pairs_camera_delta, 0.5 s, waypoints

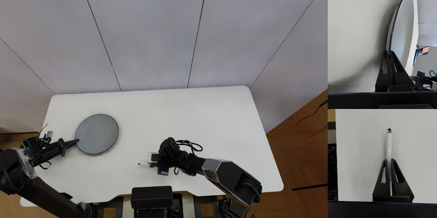R -52 257 825, -70 33 64, 4 -87 49, 8. L -446 165 904, 61 -30 73, 48 -60 -65, 5. Camera 888, 0 -49 -87

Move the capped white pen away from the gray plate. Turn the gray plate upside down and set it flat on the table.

R: position x=+12 y=+41 z=+13 rotation rx=+0.2 ry=-2.6 rz=-3.7 grip=-8 | L: grip=-5
